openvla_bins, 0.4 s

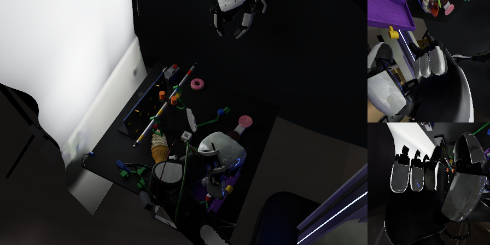R 145 -282 930, -12 91 39, 98 17 -10, 30, tips 36 99 71, 38 44 76, 22 74 7, 37 72 -7, 50 71 -23. L 106 144 716, 43 72 55, 55 -69 47, 38, tips 24 -102 79, 24 -39 81, 19 -76 9, 34 -74 0, 49 -77 -18. Camera 832, 0 -54 -84

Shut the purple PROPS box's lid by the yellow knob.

128 128 128 128 128 128 96 128 128 128 128 128 128 128 128 128 128 128 128 128 128 128 136 133 125 134 126 133 98 128 128 128 128 128 128 128 128 128 128 128 128 128 128 128
